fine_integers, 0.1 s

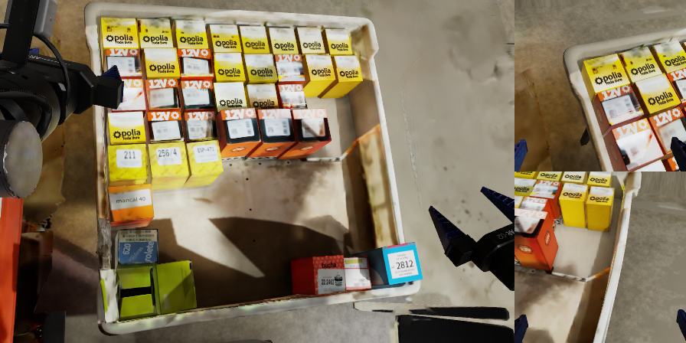R 248 -322 239, 79 21 -57, 27 -96 2, 103. L 451 238 203, 70 -31 -64, -25 -95 19, 103. Camera 139 210 845, 23 -31 -92, -7 -95 31
24756,-32221,23881,-26666,-3897,-13944,10340,45058,23797,20300,26086,-2252,11591,10340

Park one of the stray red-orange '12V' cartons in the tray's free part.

24756,-32221,23881,-26666,-3897,-13944,10340,45706,17996,18835,25829,-1992,10286,10340
